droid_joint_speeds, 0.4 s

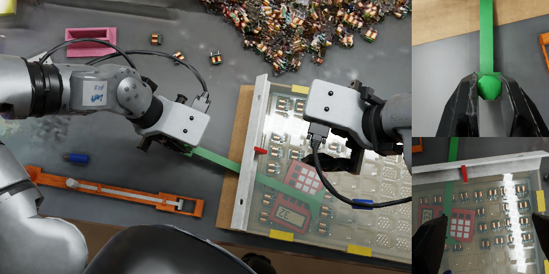R joints -89 -52 75 9 39 26 66, 300 -49 140, -11 47 -87, 98 20 -2, 79. L joints -86 82 -110 -18 -49 8 -29, 218 111 50, 3 -57 -82, -100 -6 1, 18. Camera 100 17 724, 20 11 -97, 47 -88 0

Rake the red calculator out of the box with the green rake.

[0.00, 0.00, 0.00, 0.00, 0.00, 0.00, 0.00, 0.00, 0.02, 0.05, -0.01, 0.07, 0.04, -0.09, -0.08, 1.00]
